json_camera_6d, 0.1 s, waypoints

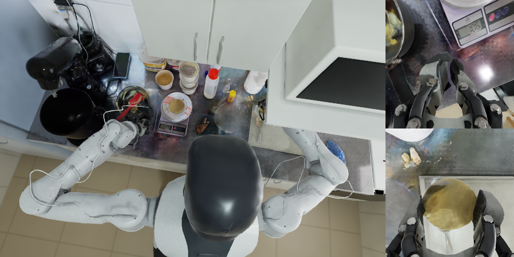R 393 -125 1148, 7 -12 99, 98 17 -5, 75. L -222 -12 1054, 27 -13 95, 83 54 -16, 0. Camera 1118, 1 -30 -95
{"right": {"position": [0.393, -0.125, 1.148], "rotation": [0.166, -0.978, -0.130, 0.984, 0.173, -0.049], "gripper": 0.075}, "left": {"position": [-0.222, -0.012, 1.054], "rotation": [0.495, -0.831, -0.254, 0.826, 0.541, -0.160], "gripper": 0.000}}

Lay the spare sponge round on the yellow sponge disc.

{"right": {"position": [0.394, -0.127, 1.142], "rotation": [0.164, -0.977, -0.132, 0.984, 0.171, -0.041], "gripper": 0.073}, "left": {"position": [-0.223, -0.012, 1.054], "rotation": [0.497, -0.830, -0.253, 0.824, 0.543, -0.162], "gripper": 0.000}}
